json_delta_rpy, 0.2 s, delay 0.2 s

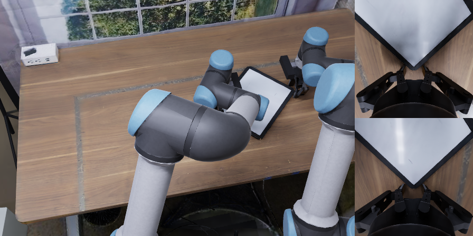R 621 -338 19, -1 1 -100, 100 -4 -1, 49. L 590 -8 19, 0 0 -100, -100 4 0, 49. Camera -165 293 1238, 52 -11 -85, -20 -98 0

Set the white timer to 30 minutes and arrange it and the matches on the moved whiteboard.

{"right": {"position": {"x": -0.2, "y": 0.6, "z": 0.0}}, "left": {"position": {"x": -0.2, "y": -0.4, "z": 0.0}}}
